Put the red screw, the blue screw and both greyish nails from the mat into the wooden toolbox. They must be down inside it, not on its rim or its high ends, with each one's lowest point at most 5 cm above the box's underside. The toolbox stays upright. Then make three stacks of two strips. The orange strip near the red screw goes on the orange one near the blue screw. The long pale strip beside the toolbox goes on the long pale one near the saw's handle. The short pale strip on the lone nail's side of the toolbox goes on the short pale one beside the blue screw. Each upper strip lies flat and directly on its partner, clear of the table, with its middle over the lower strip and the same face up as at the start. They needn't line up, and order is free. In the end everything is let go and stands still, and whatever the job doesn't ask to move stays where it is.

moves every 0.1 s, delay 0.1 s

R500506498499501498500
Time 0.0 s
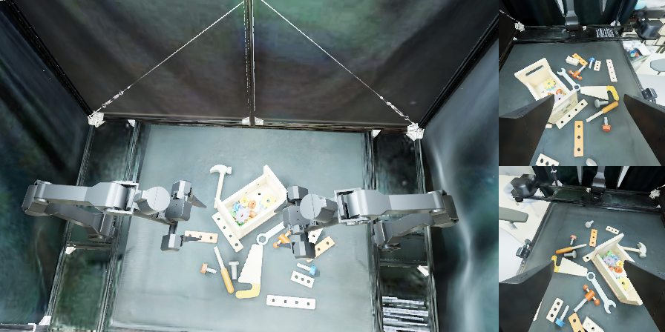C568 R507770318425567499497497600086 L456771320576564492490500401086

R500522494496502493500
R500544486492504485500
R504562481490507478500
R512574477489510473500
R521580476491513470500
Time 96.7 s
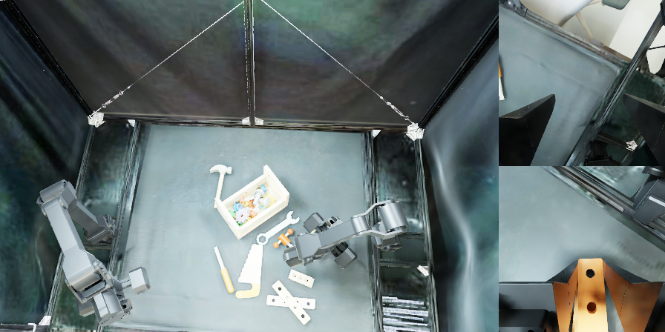C568 R559837325550578537561498421027 L399796274508599489408503461084

R500505500
R501504500
R501502500500500499515
R500501500500500499515
R500500500500500500510
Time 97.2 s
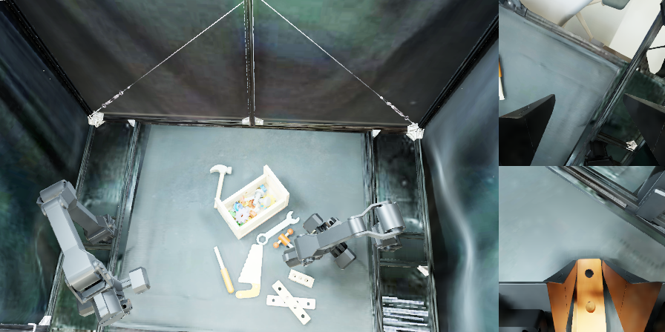C568 R559839325551578537561498421044 L399796274508599489408503461084

hold
hold
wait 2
R500496500
R500492500
R500488500
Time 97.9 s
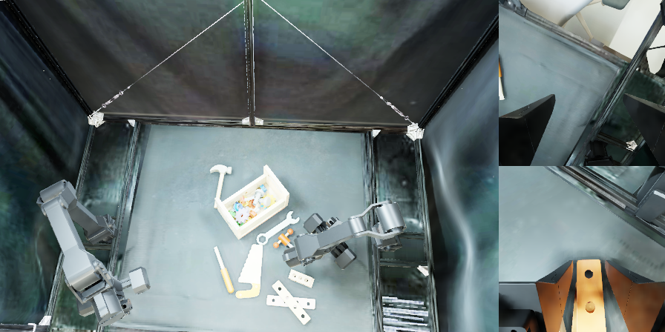C568 R559837325551578537561498421040 L399796274508599489408503461084

R500487500
R499487500500500501540
R499487500500500501540
R500487500500500502531
R500487500500500502509
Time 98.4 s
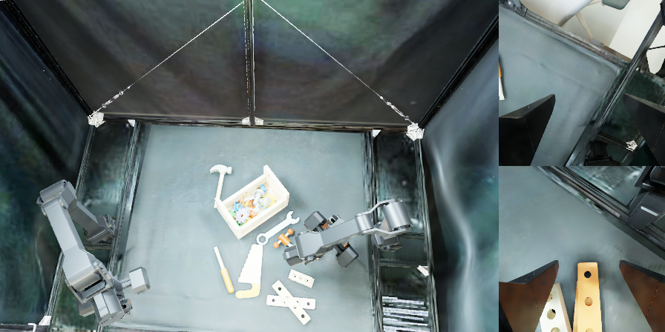C568 R559831325550578537561499421085 L399796274508599489408503461084

R499487500
R499487500500500502500
R499487500501500503500
R500487500
R499492500
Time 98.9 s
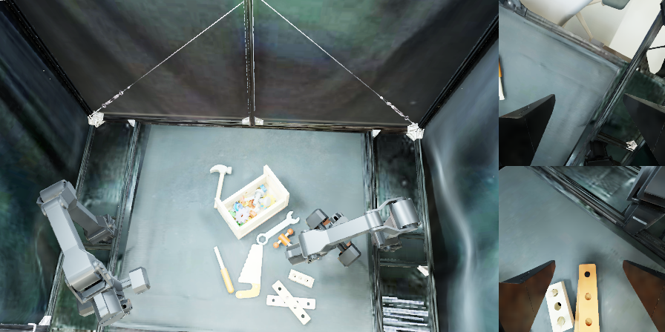C568 R559825325547580538561501421085 L399796274508599489408503461084

R500497500
hold
hold
hold
hold
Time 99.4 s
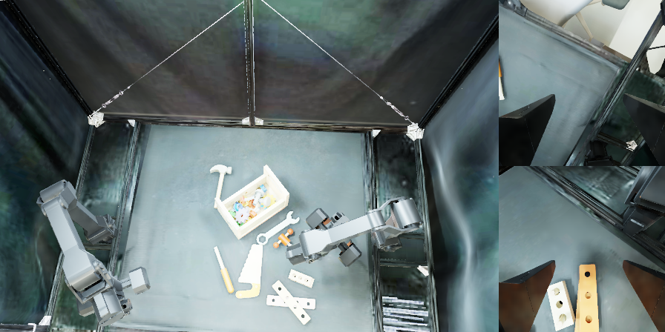C568 R559824325547580538561501421085 L399796274508599489408503461084

hold
hold
hold
hold
hold
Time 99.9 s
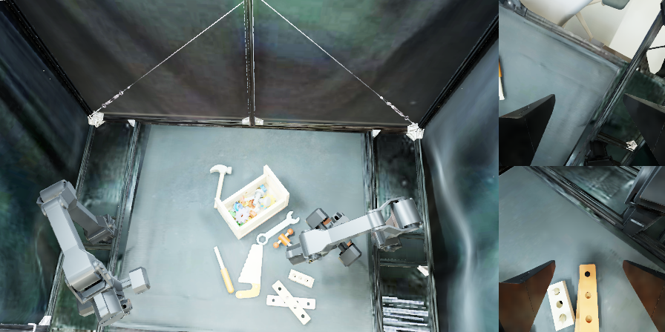C568 R559824325547580538561501421085 L399796274508599489408503461084

hold
hold
hold
hold
hold
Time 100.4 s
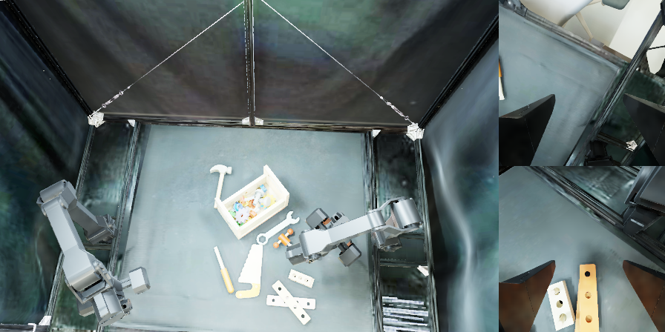C568 R559824325547580538561501421085 L399796274508599489408503461084

done
